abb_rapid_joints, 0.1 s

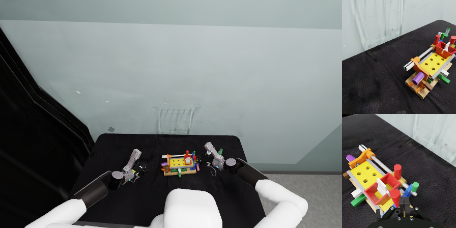R joints 79 54 -106 -87 76 3 16, 543 -114 155, 51 71 -50, 81 -59 -1, 0. L joints -88 89 112 -122 -79 17 4, 434 235 178, 66 -43 -62, -54 -84 0, 0. Camera -79 65 1197, 70 2 -71, 5 -100 3
T_ROB_R: MoveAbsJ [79.3,53.7,-106.1,-87.3,75.9,2.6,15.8], vmax, fine, tool0;
T_ROB_R: g_MoveTo 0.0;
T_ROB_L: MoveAbsJ [-88.1,89.2,112.3,-122.2,-79.0,16.8,3.8], vmax, fine, tool0;
T_ROB_L: g_MoveTo 0.0;

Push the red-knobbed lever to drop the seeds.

T_ROB_R: MoveAbsJ [79.3,54.2,-106.2,-87.0,75.7,2.3,16.6], vmax, fine, tool0;
